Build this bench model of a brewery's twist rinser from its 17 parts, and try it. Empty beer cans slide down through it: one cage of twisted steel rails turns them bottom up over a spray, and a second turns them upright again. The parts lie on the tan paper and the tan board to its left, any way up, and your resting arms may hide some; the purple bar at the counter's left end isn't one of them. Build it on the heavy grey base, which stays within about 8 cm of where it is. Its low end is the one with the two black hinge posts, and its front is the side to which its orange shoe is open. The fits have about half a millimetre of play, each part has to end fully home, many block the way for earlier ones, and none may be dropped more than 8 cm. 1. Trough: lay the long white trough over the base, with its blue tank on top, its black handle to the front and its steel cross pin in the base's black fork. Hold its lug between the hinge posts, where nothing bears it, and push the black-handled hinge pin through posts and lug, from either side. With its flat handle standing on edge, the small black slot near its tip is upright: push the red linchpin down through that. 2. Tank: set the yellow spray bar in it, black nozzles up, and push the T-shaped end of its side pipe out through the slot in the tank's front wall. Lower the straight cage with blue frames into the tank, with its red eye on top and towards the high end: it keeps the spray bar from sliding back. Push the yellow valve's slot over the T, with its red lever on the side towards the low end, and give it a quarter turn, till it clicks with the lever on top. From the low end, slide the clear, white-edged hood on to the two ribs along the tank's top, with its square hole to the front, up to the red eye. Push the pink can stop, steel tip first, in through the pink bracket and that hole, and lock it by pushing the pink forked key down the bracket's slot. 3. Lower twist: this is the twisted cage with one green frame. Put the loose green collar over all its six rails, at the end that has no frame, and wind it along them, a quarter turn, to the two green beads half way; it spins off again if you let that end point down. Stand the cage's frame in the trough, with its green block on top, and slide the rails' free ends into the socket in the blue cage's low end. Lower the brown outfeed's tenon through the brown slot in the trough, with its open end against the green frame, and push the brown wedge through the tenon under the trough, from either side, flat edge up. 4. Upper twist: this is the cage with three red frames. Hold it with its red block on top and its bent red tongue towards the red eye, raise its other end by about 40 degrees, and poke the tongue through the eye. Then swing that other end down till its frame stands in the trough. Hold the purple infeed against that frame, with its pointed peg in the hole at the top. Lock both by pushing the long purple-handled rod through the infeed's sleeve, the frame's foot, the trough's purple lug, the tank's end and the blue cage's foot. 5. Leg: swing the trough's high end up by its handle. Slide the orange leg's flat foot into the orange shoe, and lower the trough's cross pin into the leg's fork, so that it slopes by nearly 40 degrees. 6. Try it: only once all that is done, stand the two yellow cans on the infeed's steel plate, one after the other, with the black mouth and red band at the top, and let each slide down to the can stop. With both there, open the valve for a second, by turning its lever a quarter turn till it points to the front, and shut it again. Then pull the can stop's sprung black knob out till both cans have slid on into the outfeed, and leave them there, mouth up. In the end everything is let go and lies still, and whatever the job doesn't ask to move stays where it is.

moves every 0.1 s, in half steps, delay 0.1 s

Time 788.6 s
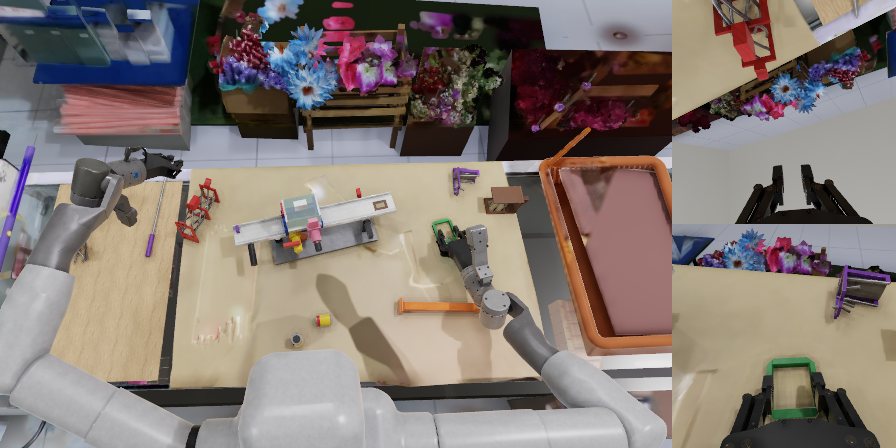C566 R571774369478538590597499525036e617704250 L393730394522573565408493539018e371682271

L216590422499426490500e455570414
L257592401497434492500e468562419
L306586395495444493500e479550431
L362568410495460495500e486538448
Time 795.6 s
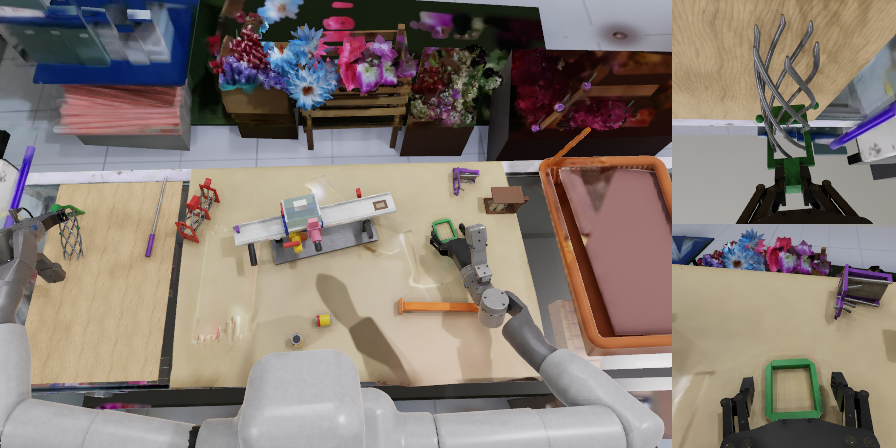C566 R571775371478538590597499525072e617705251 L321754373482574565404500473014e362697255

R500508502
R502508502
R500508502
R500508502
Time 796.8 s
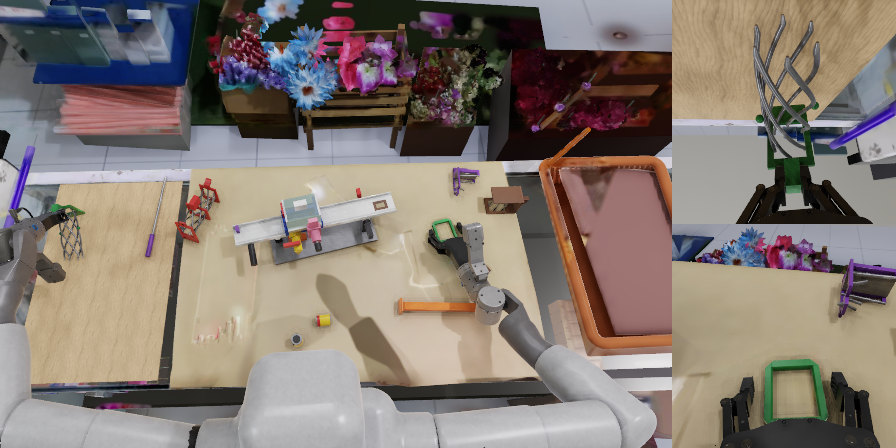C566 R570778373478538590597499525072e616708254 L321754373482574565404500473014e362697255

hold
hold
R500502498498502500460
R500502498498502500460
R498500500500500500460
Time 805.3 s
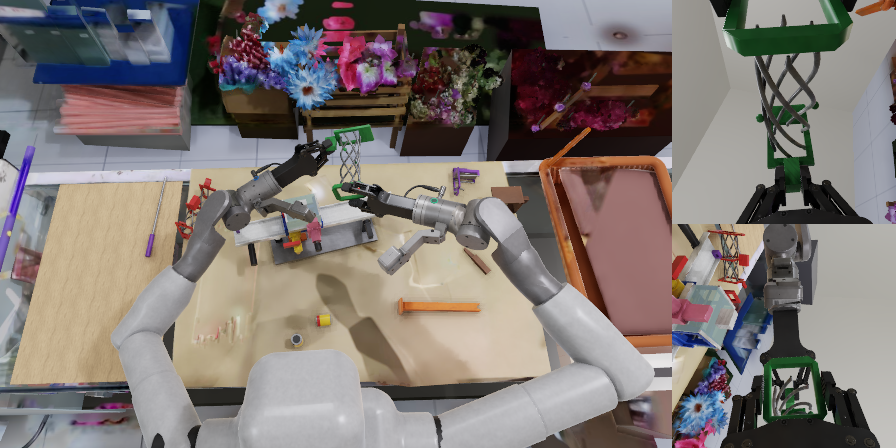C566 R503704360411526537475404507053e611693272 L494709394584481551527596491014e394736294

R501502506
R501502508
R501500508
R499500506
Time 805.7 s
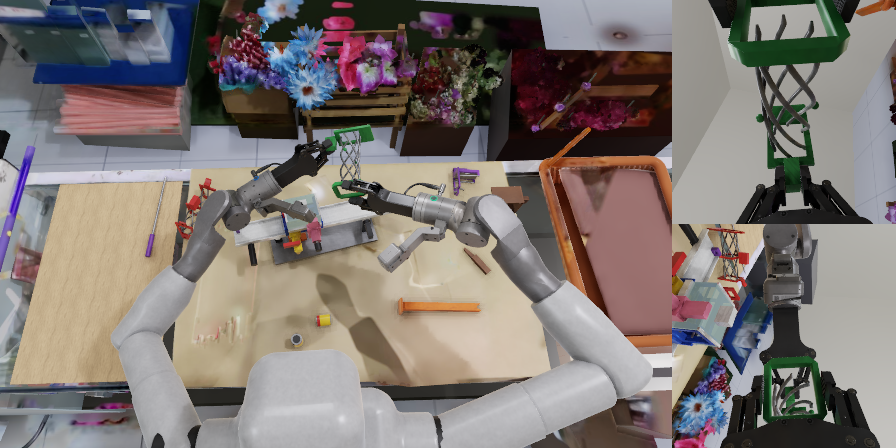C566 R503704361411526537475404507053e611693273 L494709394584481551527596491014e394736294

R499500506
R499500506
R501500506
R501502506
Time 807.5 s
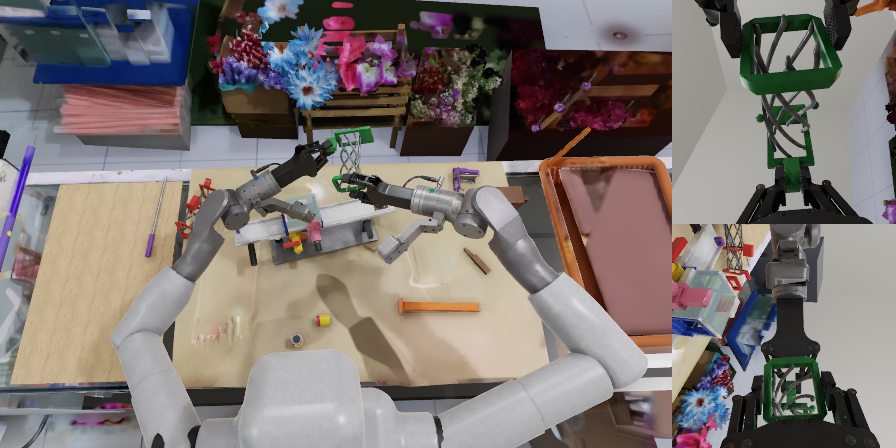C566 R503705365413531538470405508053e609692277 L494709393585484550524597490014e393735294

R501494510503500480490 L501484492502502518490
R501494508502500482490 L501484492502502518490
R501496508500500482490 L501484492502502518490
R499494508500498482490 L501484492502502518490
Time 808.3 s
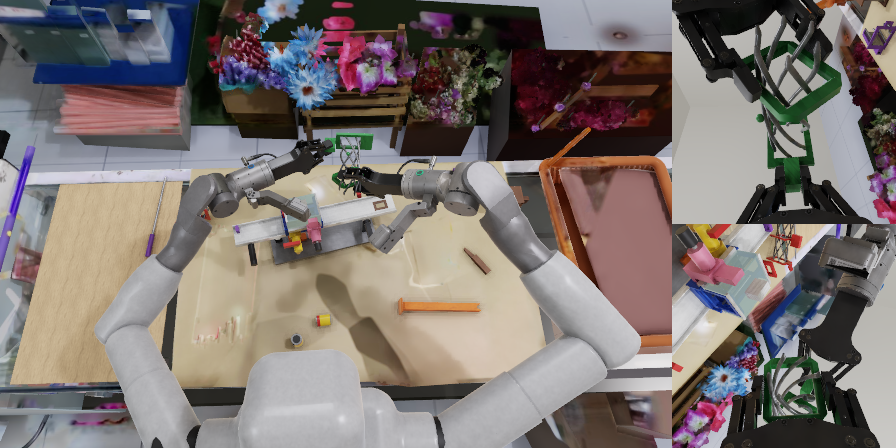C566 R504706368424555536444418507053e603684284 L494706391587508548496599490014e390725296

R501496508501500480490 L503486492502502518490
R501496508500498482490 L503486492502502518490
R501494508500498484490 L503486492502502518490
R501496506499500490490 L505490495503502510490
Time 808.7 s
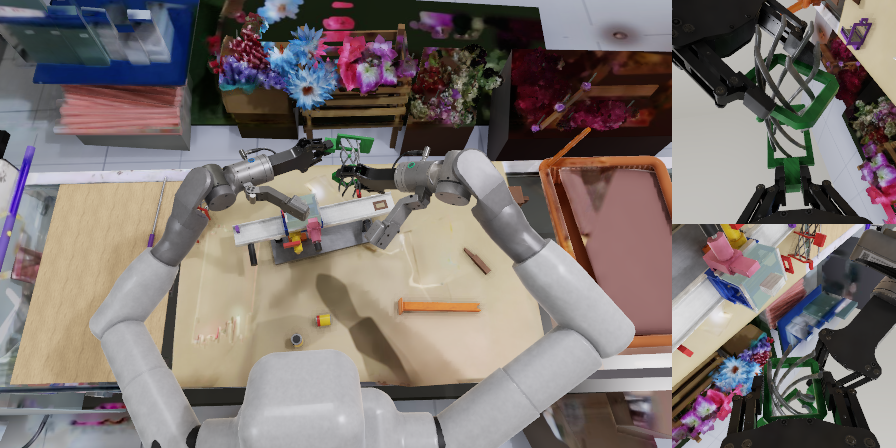C566 R504706369432565535433426506053e599680287 L494705390586520547482598491014e390720298

R501494506501500490490 L504490497501502508490
R501498506502500486490 L505494495500502512490
R501496506502500488490 L505490495502502512490
R501496506501500490490 L505490495503502510490
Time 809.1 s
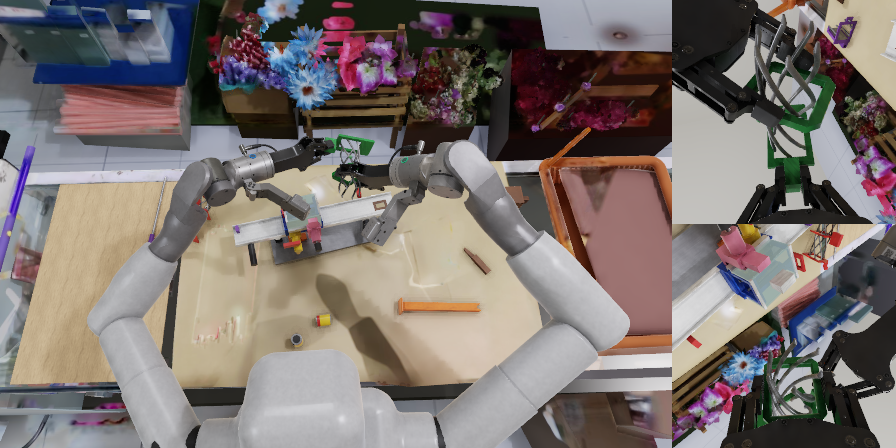C566 R504706370438570535426432505053e596677289 L494704389584527546474596491014e391716299

R501496506499500490490 L505492495501502510490
R501496506499500490490 L505492495500502512490
R501496504501500492490 L504492497501502508490
R501496504501500492490 L507492495501502508490
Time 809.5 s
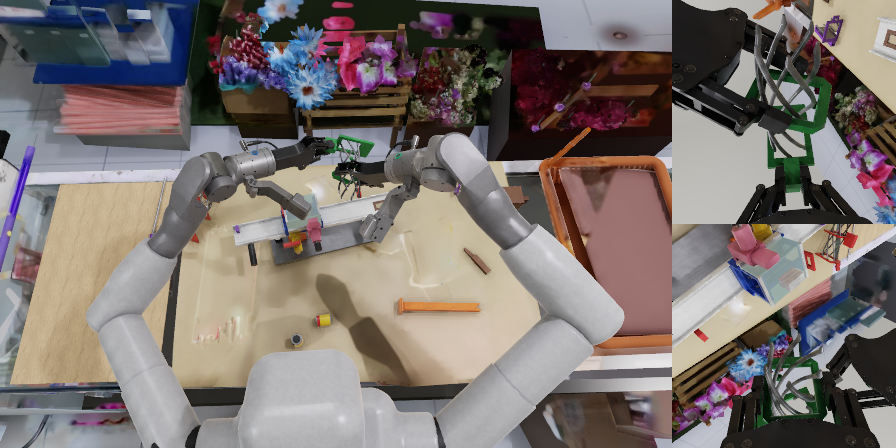C566 R504706371443575534422438505053e593674291 L494703388582534546466594492014e392713300

R501498504501500490490 L507494495501502510490
R501496506502500488490 L505492495501502510490
R501496504501500492490 L505492495501502508490
R501496504499500492490 L505492495501502508490
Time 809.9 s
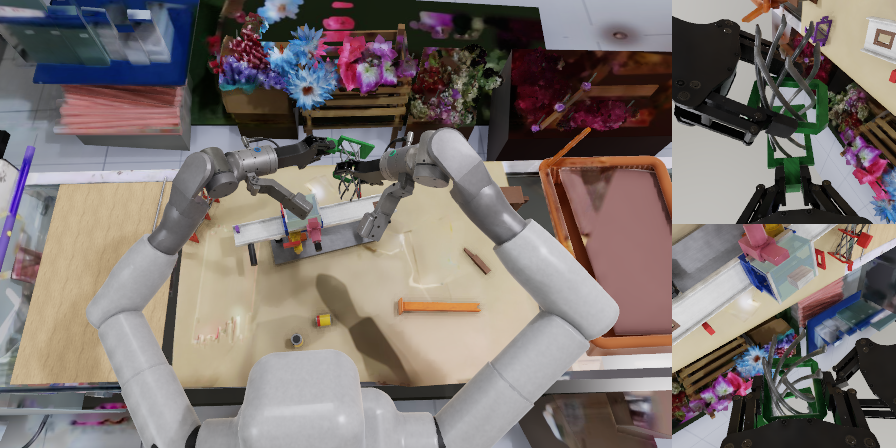C566 R504706372449579534417444504053e590672293 L494702388580539545460591492014e393710302

R501496504499500490490 L507494495501502510490
R501496506501500490490 L507492495501502510490
R501496504501500492490 L504492497501502508490
R502496502e493480493 L504494497
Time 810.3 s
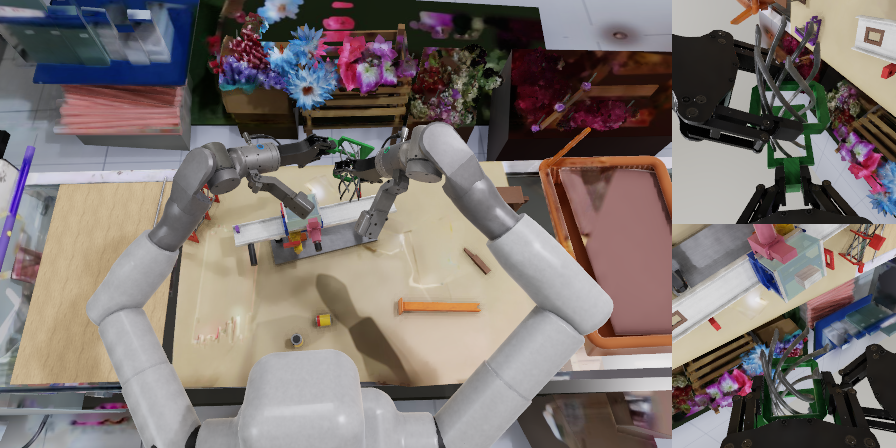C566 R504707372454582533414450504053e587670294 L494702387577545545453588492014e394707303

R502496502e497484492 L504496497
R504496502 L506496497
R504496502 L504496497
R504496502 L504496497
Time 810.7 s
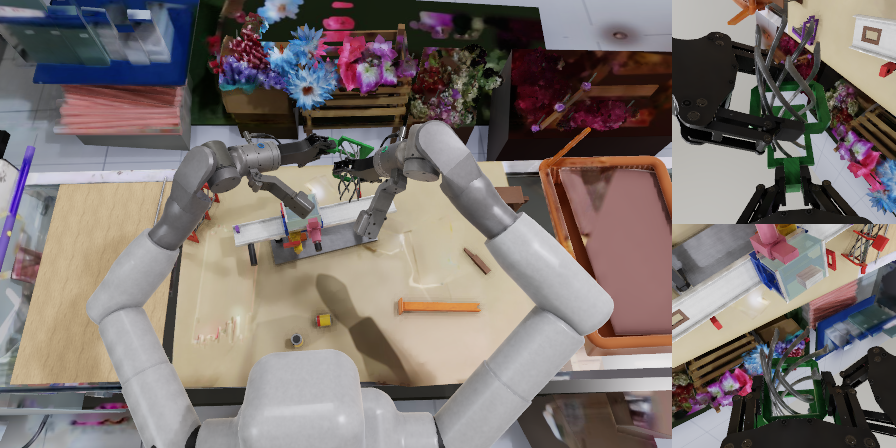C566 R504706372455583533413451504053e586668293 L494701387577546545453588492014e394706303

R502496502 L504498497
L504498497
L504498497
L504498497
L504498497
L504498497
L504500497
L504500497
R502500502500500500518 L504500497
R502500502500500500518 L504500497
R502500500500500500515 L504500497
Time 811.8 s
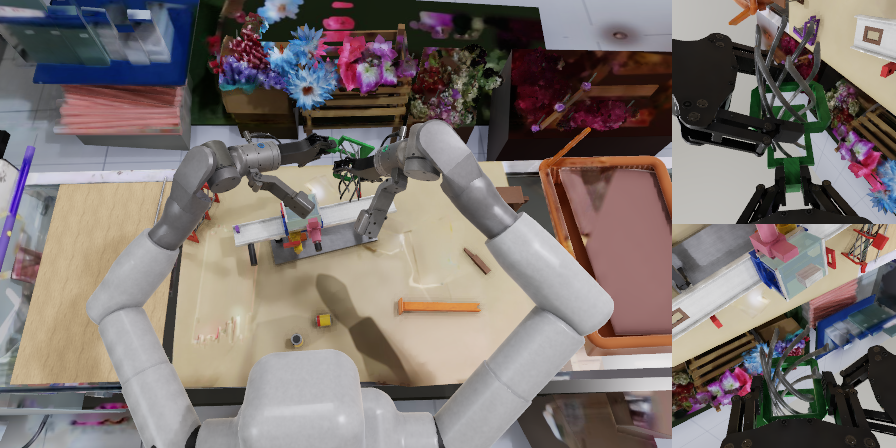C566 R504706373455583534413451504061e586668293 L495701386577545544453588493014e394706303

R499502496 L495500505
R499502496 L495500505
R498502498 L496500503
L498500504
R510478487 L498500504
R523454475 L498500504
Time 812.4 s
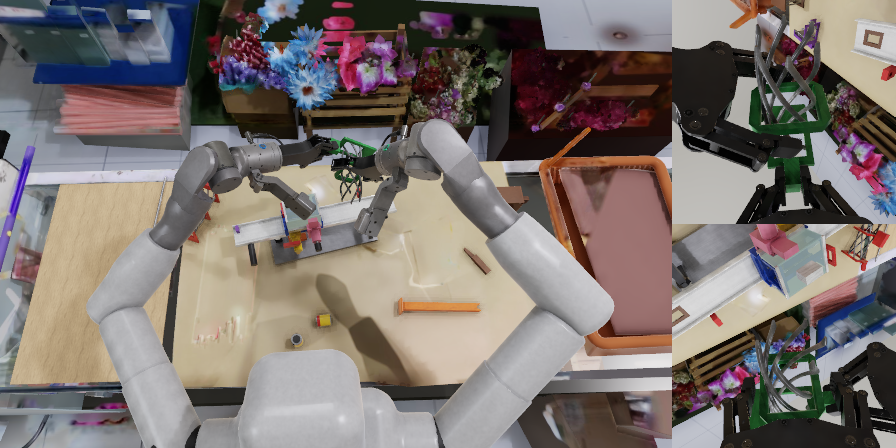C566 R505705373455583533413451504070e586667293 L495701386578545544453588493014e395706303

R530436474
R528434473
R514460484e501472474
R503486494e498478484
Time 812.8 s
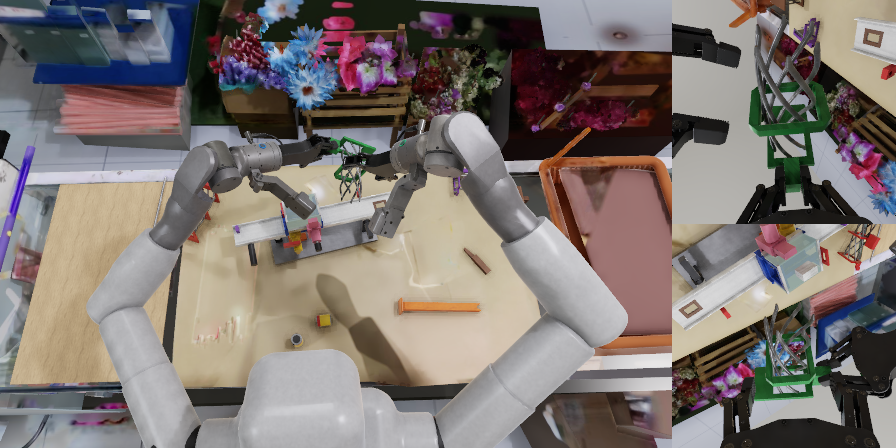C566 R510694368455583533413451504070e588665289 L495701386577545544453588493014e395706303

hold
R498502498
R496502498
R496502498
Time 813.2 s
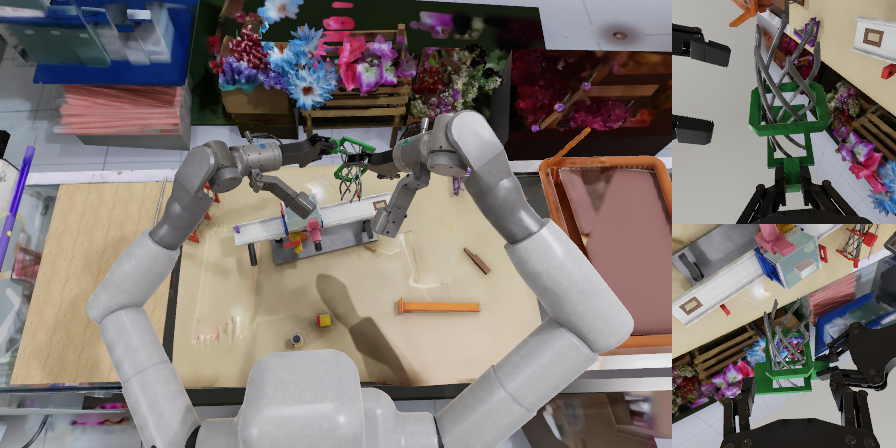C566 R511694368455583534413451504070e588663287 L495701387577545544453588493014e395706303

R497502496
R497502496
R496502498
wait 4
R513508510500502498500e504506502
R549526541503506494500e511524509
R594550570505514491500e520542515
R621568580503520488500e526552515
R617570565501518490500e523550511
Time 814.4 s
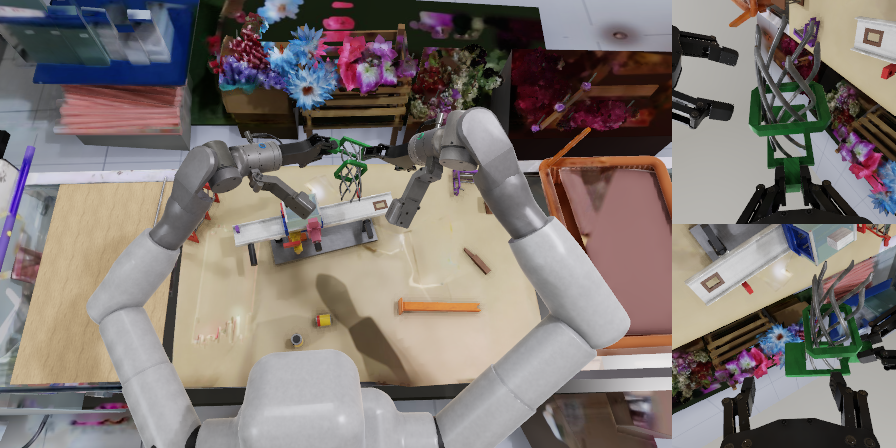C566 R524700378463584539410456508070e590667289 L495701387577545544453588493014e395706303

R580550540499512494500e515534506
R532522514e506514503
R506504503
hold
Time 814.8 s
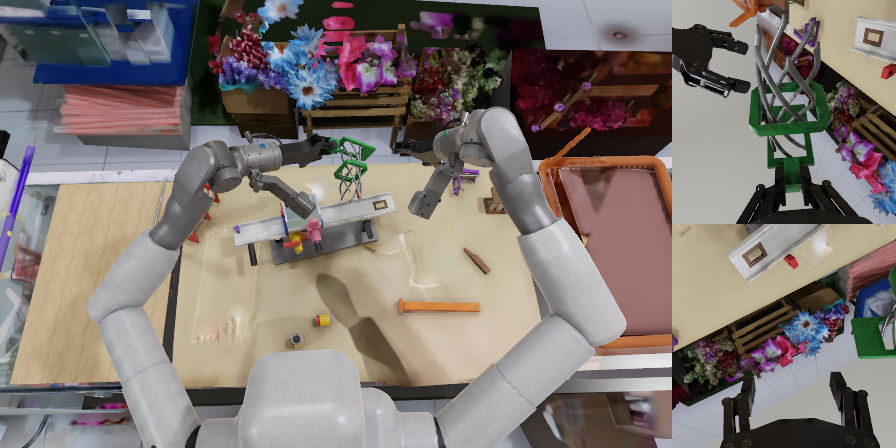C566 R538709385469585542410460515070e593673290 L495701387577545544453588493014e395706303

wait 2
R504502502500500498500e500502500
R510512503501500494500e500504502
R517526506499500490500e501508504
R527540509500500486500e501512508
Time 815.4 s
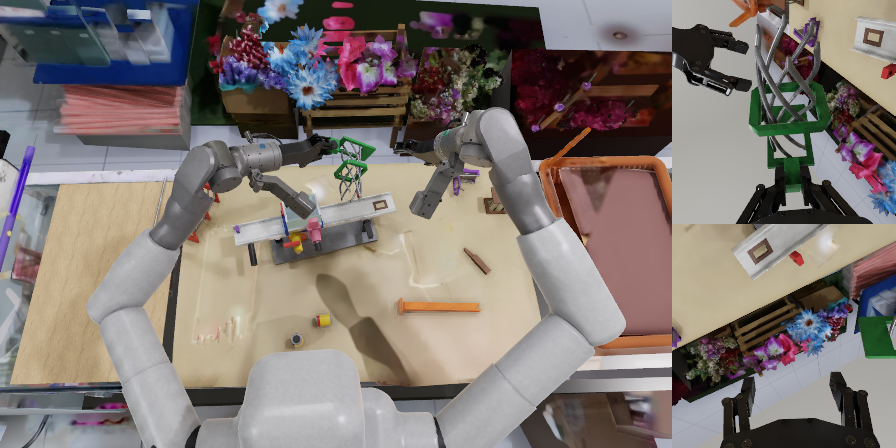C566 R539710386472586542408463515070e593674291 L495701387577545544453588493014e395706303

R537552513501502480500e501516510
R543562513499500476500e500520512
R551570513498500471500e498524514
R557576513498500469500e498528516
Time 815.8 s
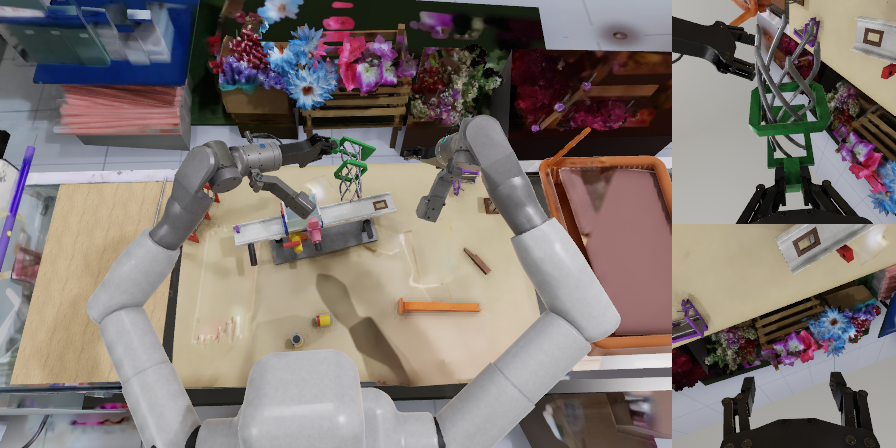C566 R548721389486589543404478516070e593677293 L495701387577545544453588493014e395706303

R561578512498498466500e500532516
R569582511497498463500e498536516
R573582509497498461500e498538516
R575580510497496459500e498540514
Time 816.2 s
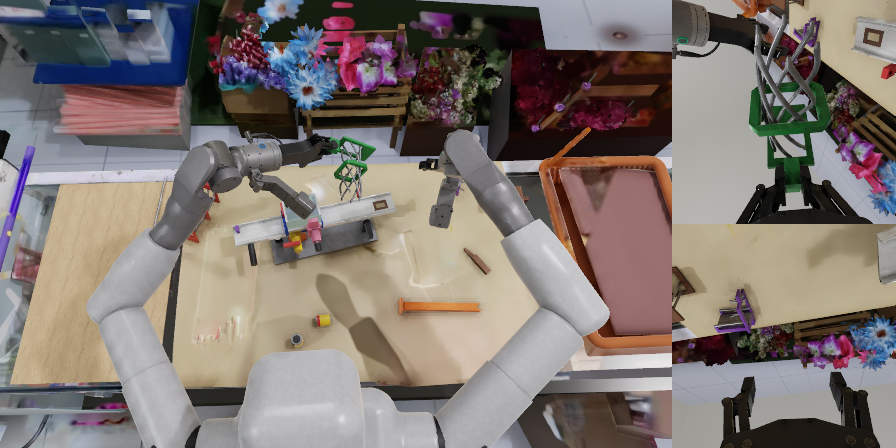C566 R563736392511590543401505515070e593684295 L495701387577545544453588493014e395706303

R574576505497494457500e498544514
R574570503496494455500e498546512
R570566503496492453500e499548510
R566560504498490453500e499548508
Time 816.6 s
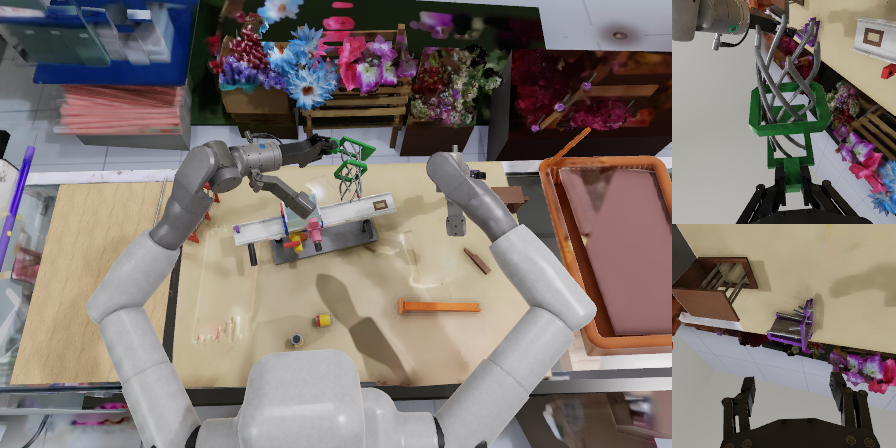C566 R581750394539582543408538511070e593693298 L495701387577545544453588493014e395706303

R560554502498490455500e501548504
R557546499498488455500e502550502
R548540500498486455500e502550498
R541536497498488455500e500550498
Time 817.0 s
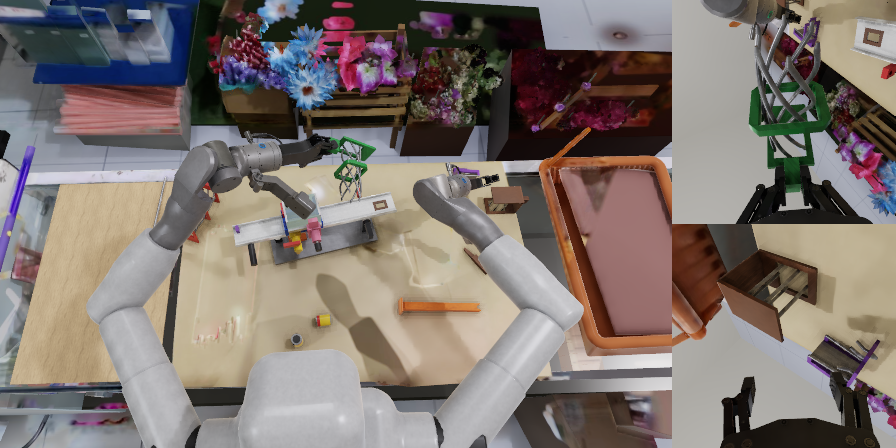C566 R594758396561564547426567504070e593702299 L495701387577545544453588493014e395706303

R533530498499486458500e501548496
R520526499499484460500e501546492
R515522496501486462500e501546490
R507518495501486462500e501544490
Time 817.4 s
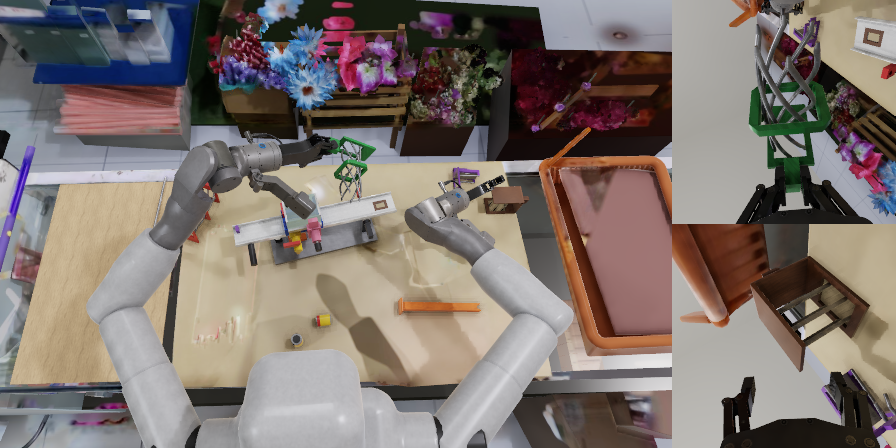C566 R601762397573541555452588499070e593712298 L495701387577545544453588493014e395706303

R499518494500484466500e502540488
R493514495502484468500e502538488
R491512493502486472500e502534488
R487510492501488474500e500532488
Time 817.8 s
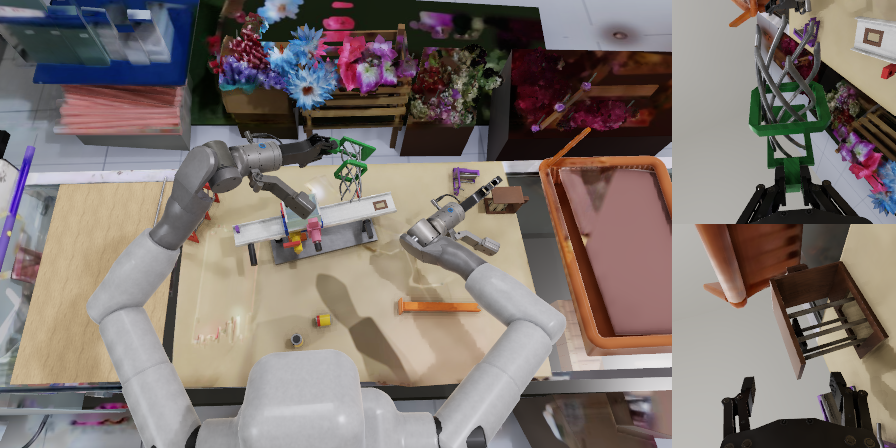C566 R601763396574520564477597497070e593720295 L495701387577545544453588493014e395706303

R485508492501488476500e500528488
R483508492501490480500e501524490
R485506492502492484500e501520490
R486504496502492488500e501516492
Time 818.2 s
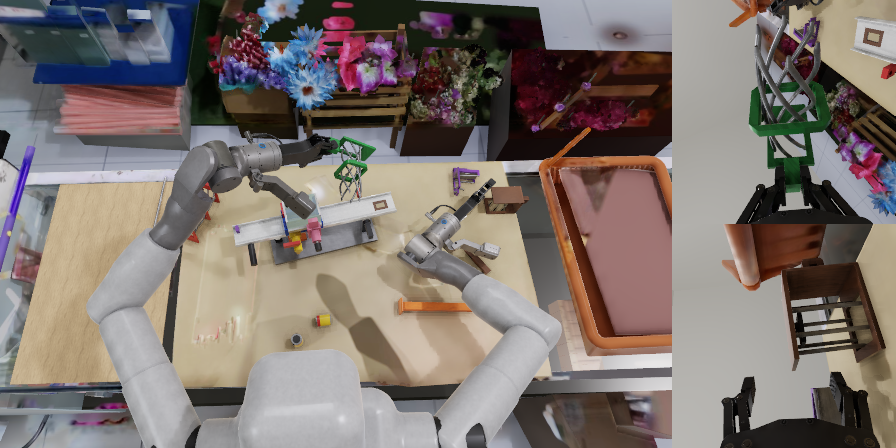C566 R599763395571506570494600498070e593725293 L495701387577545544453588493014e395706303

R488504497501494492500e501510494
R492502497501496496500e501506496
Re500502498
hold
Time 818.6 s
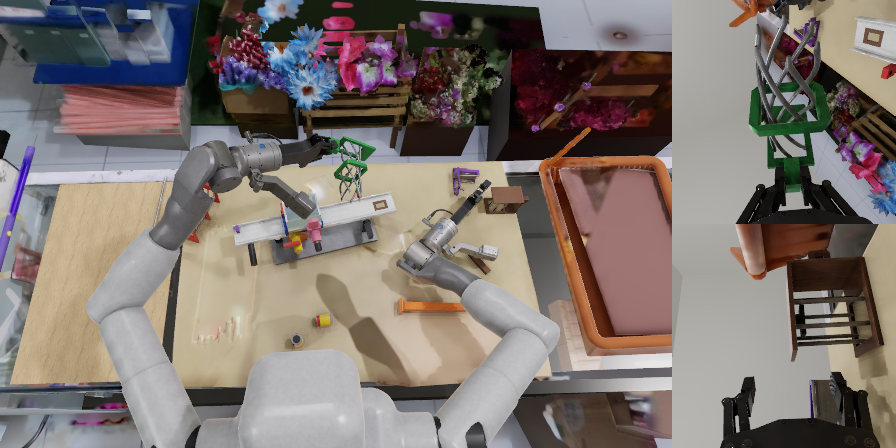C566 R597764395569502573499600498070e594727292 L495701387577545544453588493014e395706303

hold
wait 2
L508502497506504503490e500498500
L529514494519514512490e507490505
L557532481531528522490e515482510
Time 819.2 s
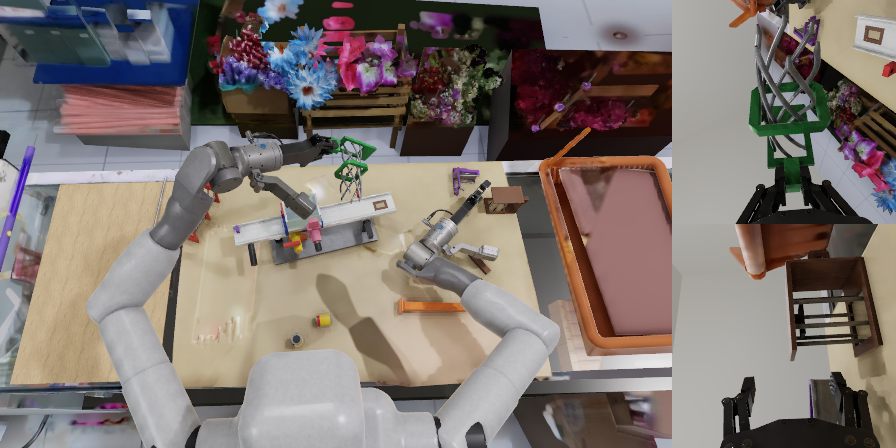C566 R597764394569502573499600498070e594727292 L496702387577545544451587498014e395705303

L575556461538542533490e523474513
L576584441537552541490e527468513
L561602429529554544490e527468511
L535610428519550545490e525470509
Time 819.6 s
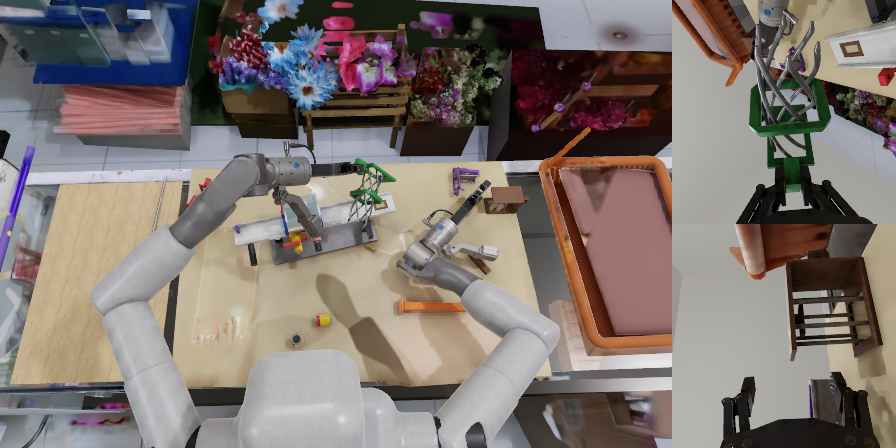C566 R597764394569502573499600498070e594727292 L510714377578554532437568538014e399700305

L512596439511540538490e519474506
L499562464505524523490e512484503
L498524486501510510490e506494501
L501504496
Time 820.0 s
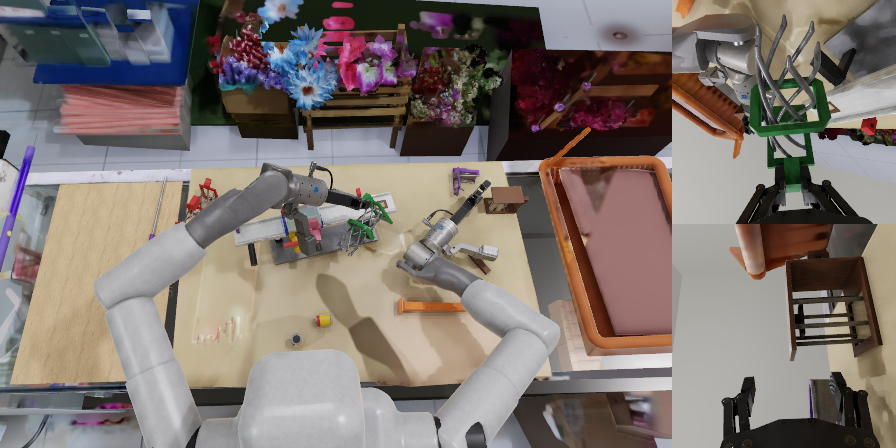C566 R597764394569502573499600498070e594727292 L513731367571568518436550558014e403696307

hold
hold
hold
L504498501504502501490e502496500
L512496502511508505490e512486503
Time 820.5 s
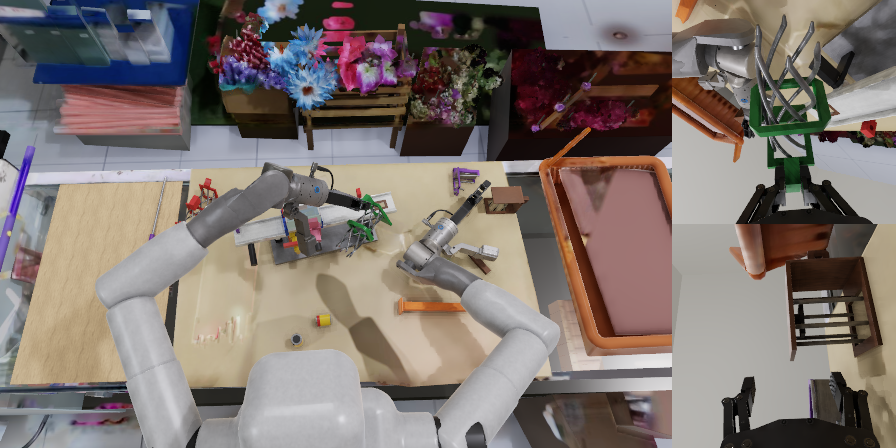C566 R597764394569502573499600498070e594727292 L513731367570569518436549559014e404695307

L520498501519516512490e524472505
L522498499526524517490e531462506
L518500500529526522490e534456502
L512502500527526526490e536452501
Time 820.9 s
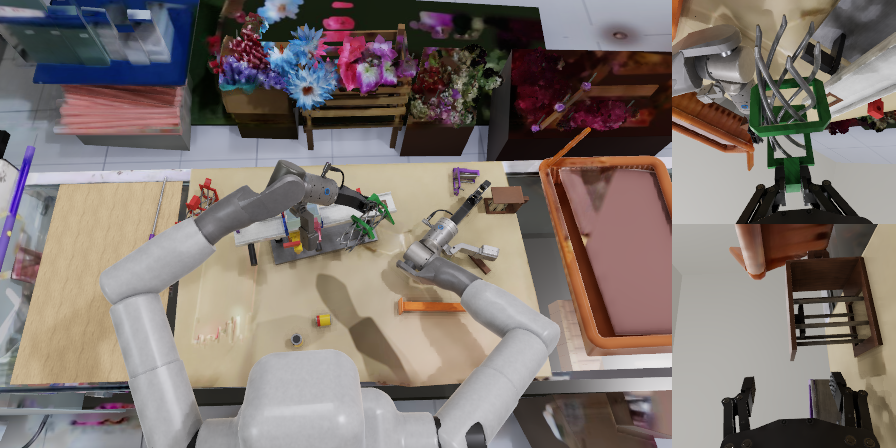C566 R597764394569502573499600498070e594727292 L517730367566572520441533574014e408690308

L506504501523524525490e536456499
L499504504517518522490e529464498
L496504503510510515490e518478498
L498502502503502506490e506490499
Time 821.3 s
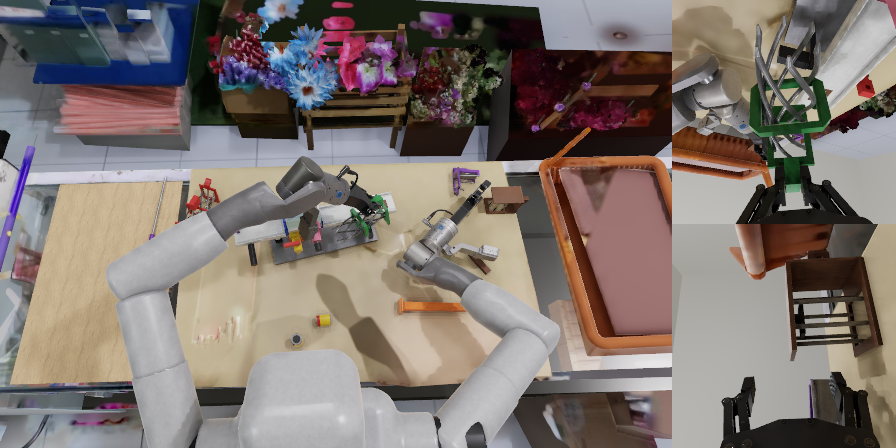C566 R597764394569502573499600498070e594727292 L518730368557579522450512586014e414682308

L498504502
L498504502
L498504502
hold
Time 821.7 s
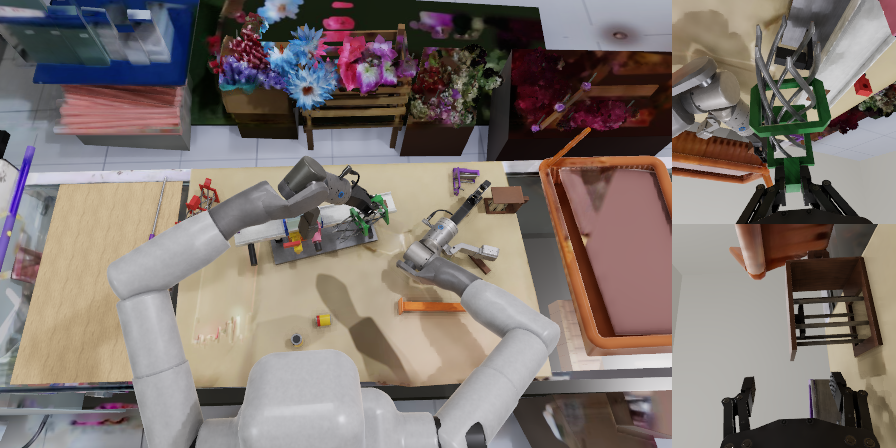C566 R597764394569502573499600498070e594727292 L518730368556580522450511586014e415681307

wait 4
L502500502502502500490e500500500
L505496507502504498490e504502502
L510492513504506497490e510504503
L513490522506508497490e515506506
L515490522506510499490e523506507
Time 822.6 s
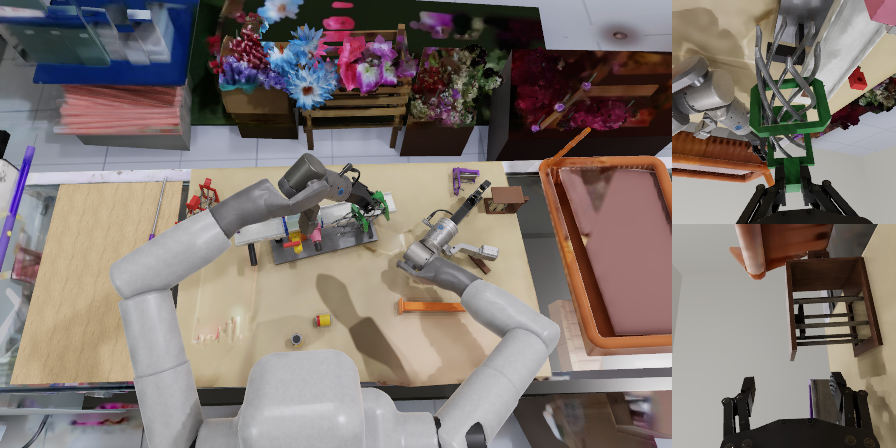C566 R597764394569502573499600498070e594727292 L519730370557579523453508588014e417682308

L515490524506512499490e527506507
L513492524504514501490e529508508
L507498523504514502490e531510508
L501502520503514504490e529510508
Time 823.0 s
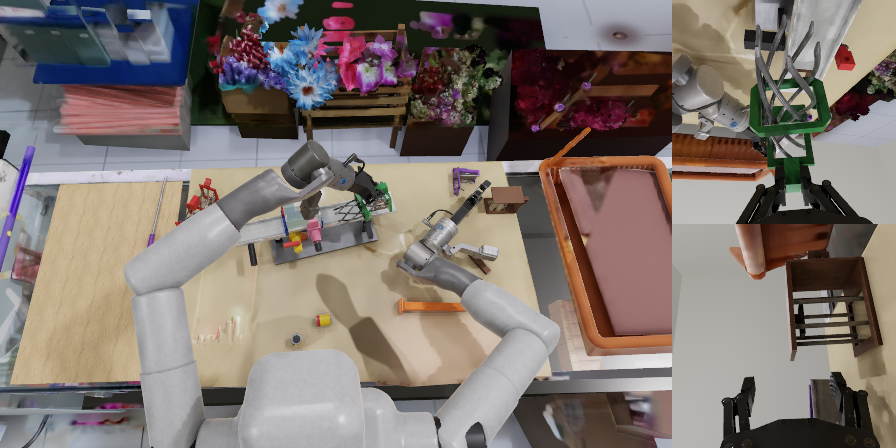C566 R597764394569502573499600498070e594727292 L521728375558579521462503593014e422683309

L496508516501514508490e531510506
L493510511499512510490e531510506
L491512507497510510490e528510506
L487512504497508508490e524510503
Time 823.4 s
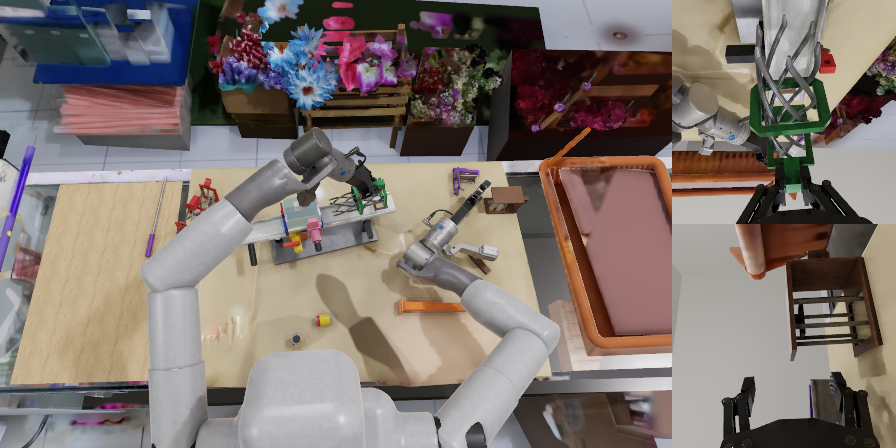C566 R597764394569502573499600498070e594727292 L519731379553583517471499596014e428685311

L488512502497508508490e518508502
L490510501495506505490e516506502
L496506498e510504501
Le502502500
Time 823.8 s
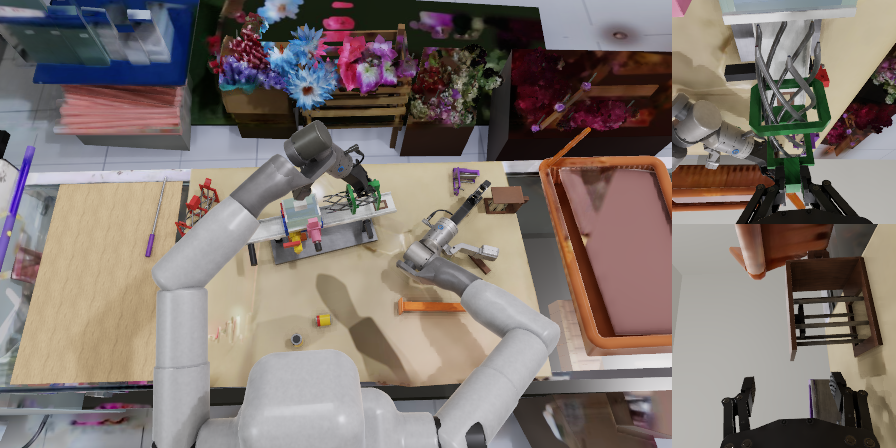C566 R597764394569502573499600498070e594727292 L516733379550586513476500597014e432686311

hold
hold
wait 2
L498508502
L496514501
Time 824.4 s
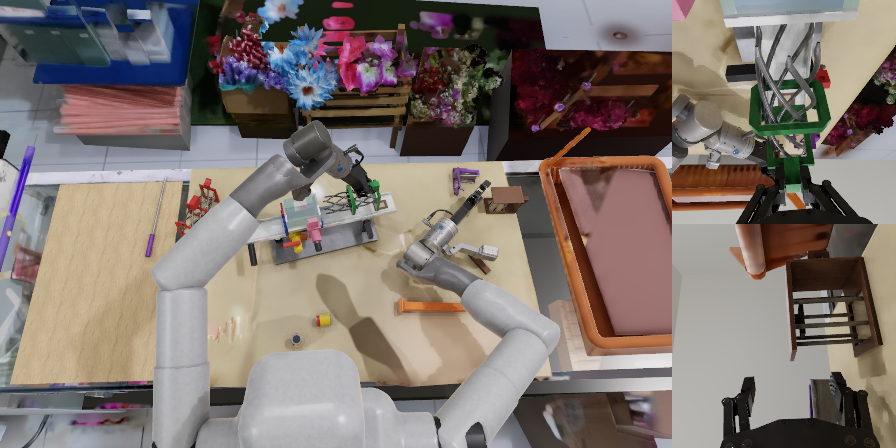C566 R597764394569502573499600498070e594727292 L516733379550586512476500597014e431686311

L494516501
L496510499
L498506498
L500506498
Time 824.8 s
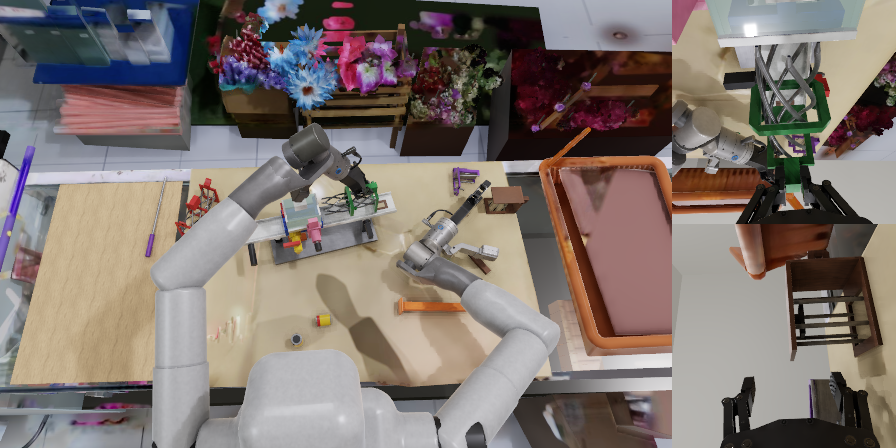C566 R597764394569502573499600498070e594727292 L515736379550586512476500597014e430687311

L500506500e502492498
L498506500e500492498
L492508501
L496506499
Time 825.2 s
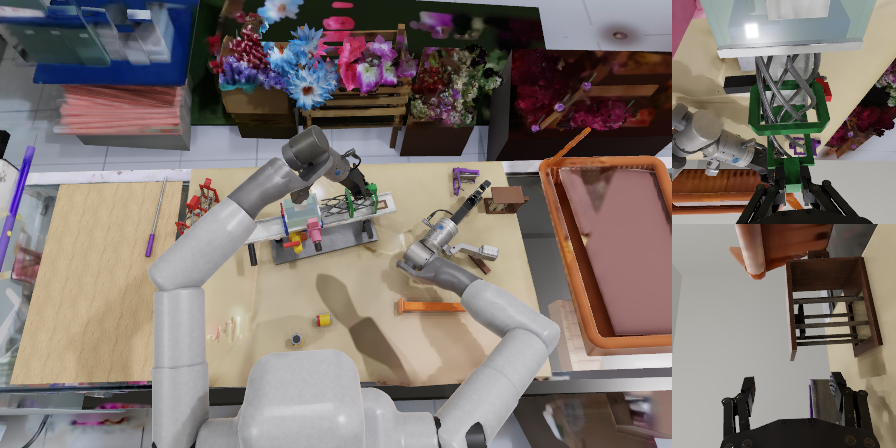C566 R597764394569502573499600498070e594727292 L515737379550586512476500597014e430687311

L498508498
L498504500
L496500499
L494500499
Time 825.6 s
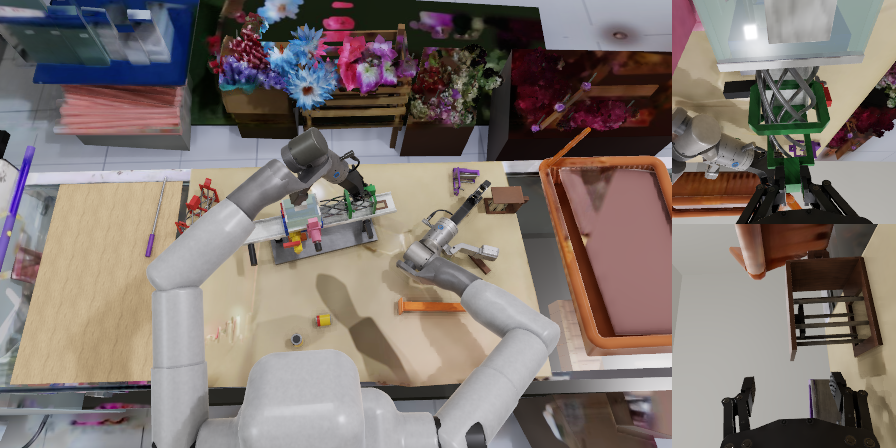C566 R597764394569502573499600498070e594727292 L514738379550586512476500597014e429687311

L494500499
L494500497
L494498497
L494498499
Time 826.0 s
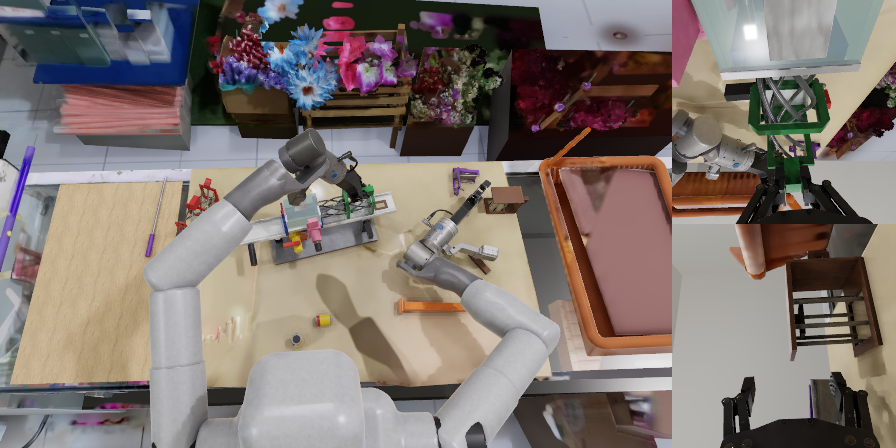C566 R597764394569502573499600498070e594727292 L513738379550586512476500597014e427687311

L494500499
L494500497
L494498497
L492498499e498490498
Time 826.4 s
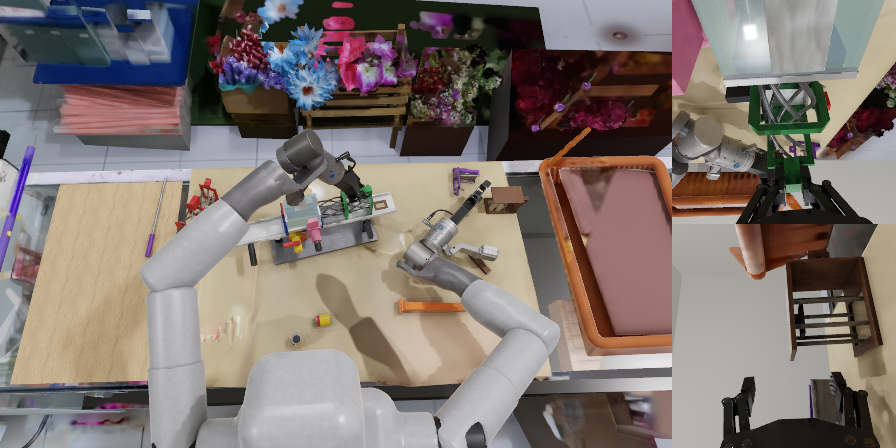C566 R597764394569502573499600498070e594727292 L512738379550586512477500597014e426687311

L490500499e496488498
L492502499
L494502499
L496502499
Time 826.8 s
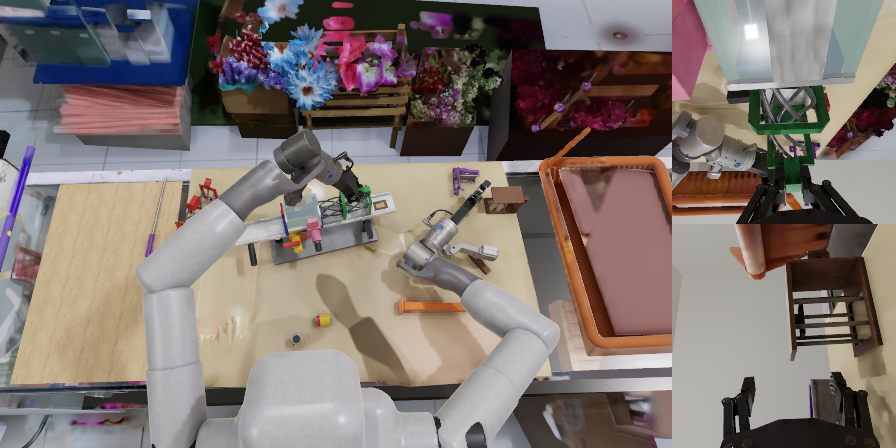C566 R597764394569502573499600498070e594727292 L511738378550586512476500597014e425686311

hold
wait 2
L498502500500498502530
L498502500500498502530
L500498500500500500523
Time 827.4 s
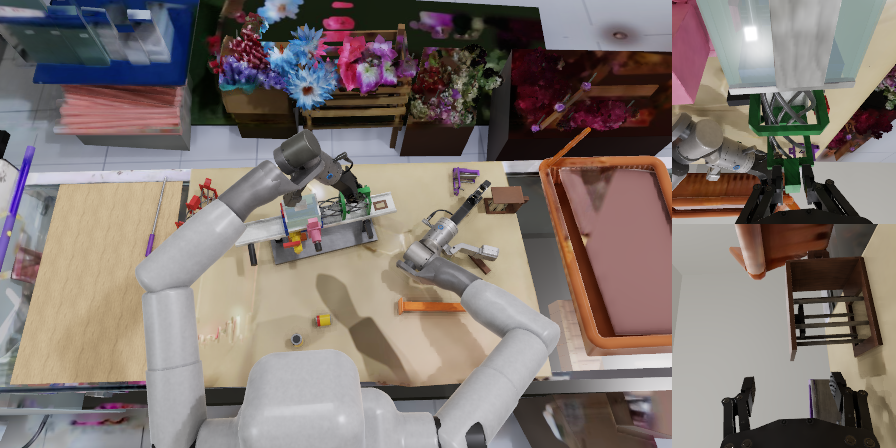C566 R597764394569502573499600498070e594727292 L511739378549586512476500597028e425686311

L502496500500502500506
hold
L504496501
L504496501
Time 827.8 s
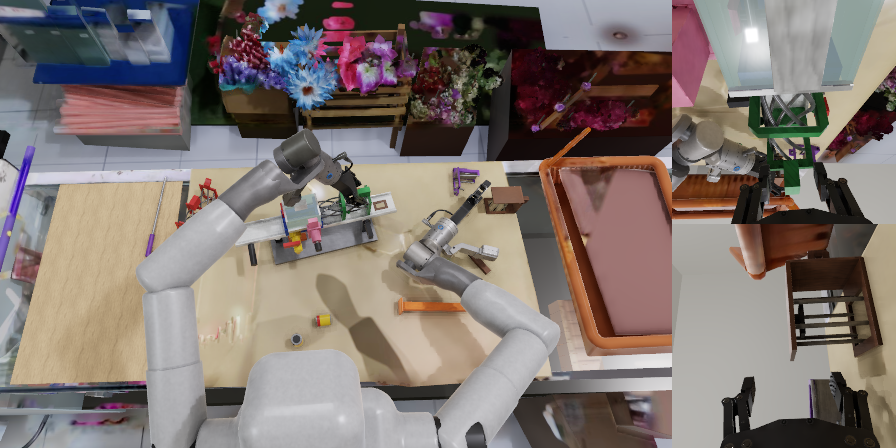C566 R597764394569502573499600498070e594727292 L510739378549586512476500597042e425685311

L494476497
L483458494501500496500
L484468498
L496486499
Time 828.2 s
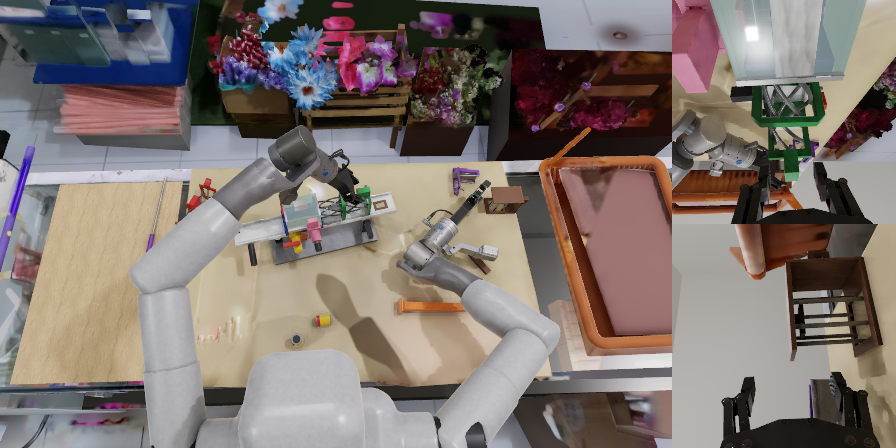C566 R597764394569502573499600498070e594727292 L508735378550586512476500597042e423684310

L504496497
L504496499
L504496499
L504496499
L504496499
L504496499
L502496500
hold
